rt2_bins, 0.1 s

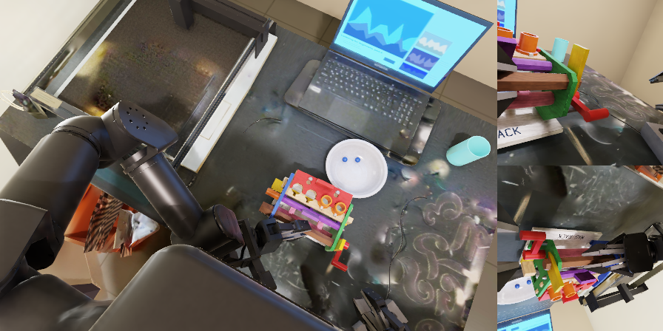R 208 -266 134, 54 71 -45, 63 1 78, 31. L 283 -73 109, 63 -71 -32, -46 -1 -89, 20. Camera 166 16 899, 24 13 -96, 49 -87 0

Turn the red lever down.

0 128 128 128 128 128 128 180 128 128 126 128 127 129 255
